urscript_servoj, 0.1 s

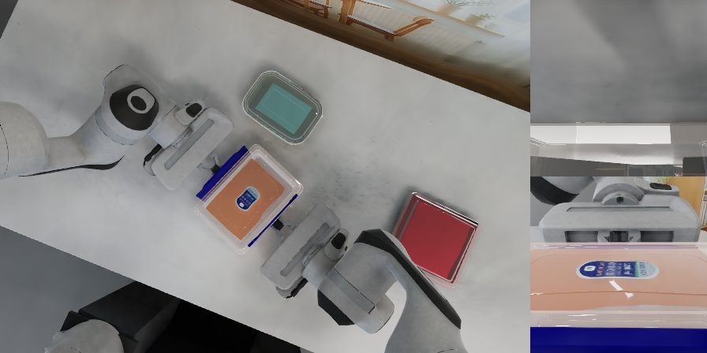R joints -36 37 37 -141 101 132 -133, 426 -47 52, 30 89 -33, 95 -32 1, 0. L joints 42 51 -35 -114 -33 113 9, 484 130 52, -32 -88 -34, 94 -34 0, 0. Camera 438 -14 973, 8 4 -100, 40 -92 0
servoj([-0.6306, 0.6535, 0.6464, -2.4676, 1.7552, 2.2984, -2.3133]) # right
rq_move(255) # right
servoj([0.7402, 0.8945, -0.6177, -1.9873, -0.5745, 1.9697, 0.1600]) # left
rq_move(255) # left

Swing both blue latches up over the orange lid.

servoj([-0.6066, 0.5726, 0.6856, -2.4978, 1.8178, 2.3706, -2.2787]) # right
servoj([0.7341, 0.8287, -0.6391, -2.0488, -0.5954, 2.0359, 0.1476]) # left
